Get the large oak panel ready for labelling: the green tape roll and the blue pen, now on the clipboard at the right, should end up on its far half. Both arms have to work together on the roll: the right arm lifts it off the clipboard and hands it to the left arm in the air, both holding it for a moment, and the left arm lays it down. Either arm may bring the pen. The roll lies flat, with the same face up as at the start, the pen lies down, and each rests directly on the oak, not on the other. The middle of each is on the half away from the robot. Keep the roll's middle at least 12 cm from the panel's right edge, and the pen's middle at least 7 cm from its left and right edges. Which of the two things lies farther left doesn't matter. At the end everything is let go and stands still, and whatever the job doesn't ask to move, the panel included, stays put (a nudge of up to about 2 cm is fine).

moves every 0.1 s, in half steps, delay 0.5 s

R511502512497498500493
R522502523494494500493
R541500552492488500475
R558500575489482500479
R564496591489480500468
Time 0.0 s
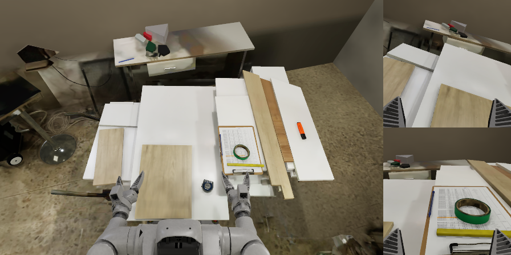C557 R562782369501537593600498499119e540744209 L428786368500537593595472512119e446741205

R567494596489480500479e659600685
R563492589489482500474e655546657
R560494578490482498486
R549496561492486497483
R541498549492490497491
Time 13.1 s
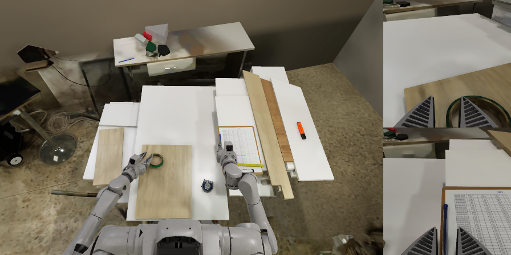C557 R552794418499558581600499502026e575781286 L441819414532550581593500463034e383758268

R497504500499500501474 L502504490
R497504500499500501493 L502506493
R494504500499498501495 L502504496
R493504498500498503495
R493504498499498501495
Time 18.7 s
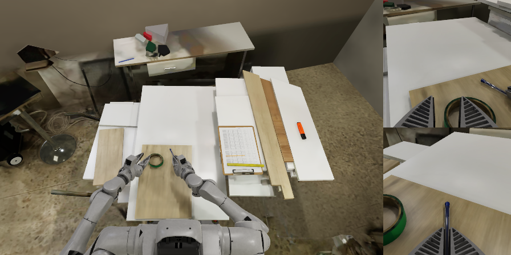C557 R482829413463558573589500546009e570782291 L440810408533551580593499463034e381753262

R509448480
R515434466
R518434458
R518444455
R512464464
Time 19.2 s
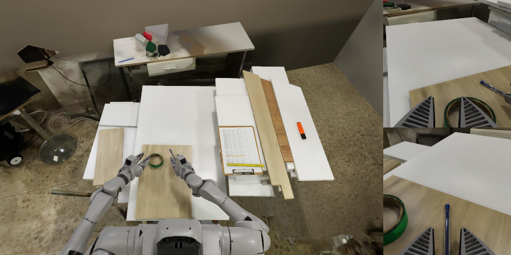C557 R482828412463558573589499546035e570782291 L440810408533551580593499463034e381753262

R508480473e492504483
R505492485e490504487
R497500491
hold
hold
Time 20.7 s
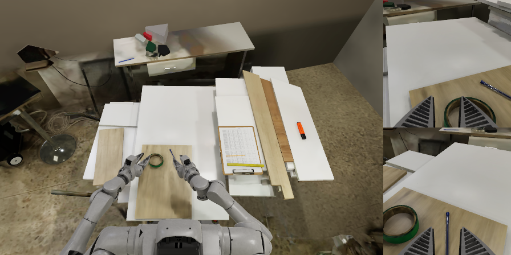C557 R487809403463558572589500546035e572782286 L440810408533551580593499463034e381753262

hold
hold
hold
hold
hold
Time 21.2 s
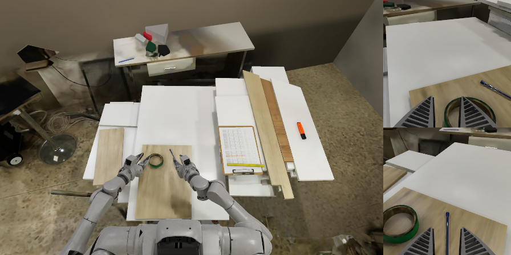C557 R487809403463558572589500546035e572782286 L440810408533551580593499463034e381753262

done
